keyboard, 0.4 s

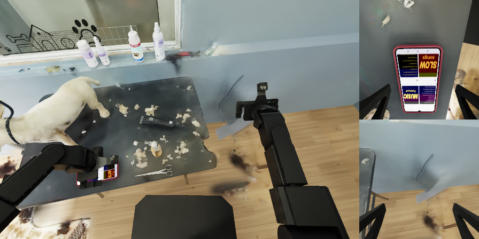R 289 530 379, 7 56 82, 99 -12 0, 99. L -318 655 140, 3 100 1, 19 0 -98, 98. Base. Camera 709, 0 87 50, 100 0 0

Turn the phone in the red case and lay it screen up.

L> a27 f17 w2 q1 j2 z2
